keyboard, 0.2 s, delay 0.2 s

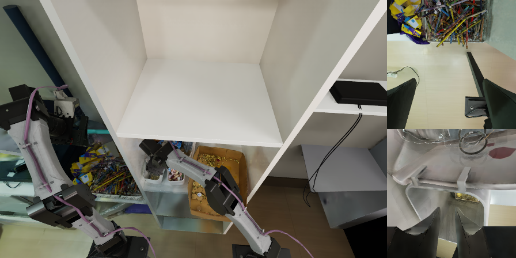R -183 805 410, -30 89 33, 88 39 -27, 19. L -423 548 395, 0 86 51, 100 4 -6, 87. Camera 899, 1 77 64, 100 -2 0

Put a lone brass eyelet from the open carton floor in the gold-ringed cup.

R> d16 r26 s12 i6 q2 l3 x1
